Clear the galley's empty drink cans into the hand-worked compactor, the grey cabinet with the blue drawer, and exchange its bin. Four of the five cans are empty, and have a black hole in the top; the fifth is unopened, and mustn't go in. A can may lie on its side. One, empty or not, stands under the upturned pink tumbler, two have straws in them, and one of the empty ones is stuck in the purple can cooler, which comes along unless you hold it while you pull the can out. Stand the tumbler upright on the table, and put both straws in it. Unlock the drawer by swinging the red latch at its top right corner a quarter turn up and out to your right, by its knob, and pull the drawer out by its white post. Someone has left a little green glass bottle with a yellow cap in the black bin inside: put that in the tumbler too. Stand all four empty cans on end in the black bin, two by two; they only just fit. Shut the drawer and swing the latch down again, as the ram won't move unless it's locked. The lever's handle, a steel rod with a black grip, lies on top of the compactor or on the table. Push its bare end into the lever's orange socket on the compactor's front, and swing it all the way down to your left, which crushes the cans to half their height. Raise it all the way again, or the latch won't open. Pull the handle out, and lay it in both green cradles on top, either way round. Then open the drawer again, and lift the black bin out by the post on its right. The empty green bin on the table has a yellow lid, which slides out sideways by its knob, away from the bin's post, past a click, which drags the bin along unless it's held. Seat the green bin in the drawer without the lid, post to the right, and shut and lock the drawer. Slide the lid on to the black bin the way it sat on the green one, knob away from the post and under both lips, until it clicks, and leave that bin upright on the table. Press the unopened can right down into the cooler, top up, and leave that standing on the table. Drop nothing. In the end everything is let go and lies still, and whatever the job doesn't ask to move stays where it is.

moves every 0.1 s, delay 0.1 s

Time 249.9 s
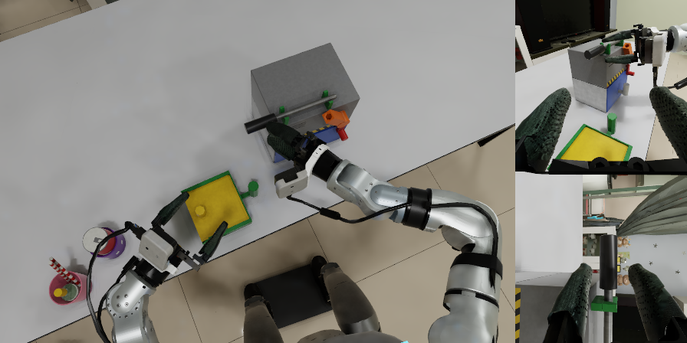C574 R507664320421515560493401515034e585650273 L481661282560507580580501440074e463676205

hold
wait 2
R494501502499502500500
R490503504499504499500
R490504506499506499500
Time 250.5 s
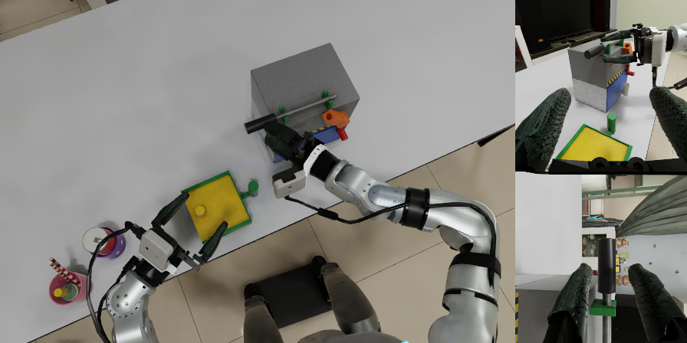C574 R505663319421515560494401516034e584650274 L481661282560507580580501440074e463676205

R495505508500505499500
R496505508
R496504507
R495503506
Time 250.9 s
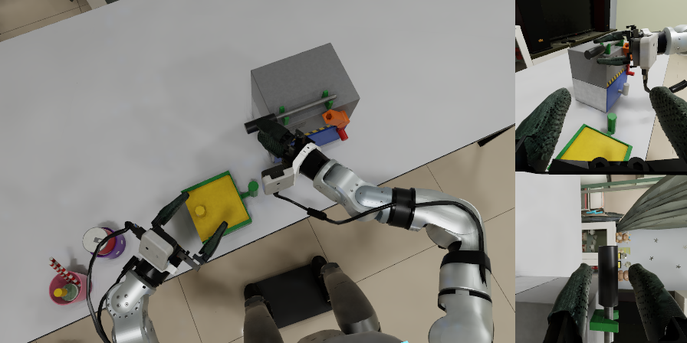C574 R502664322424515564494402516034e579651275 L481661282560507580580501440074e463676205

R494503505
R496503504
R498503502
R500503501
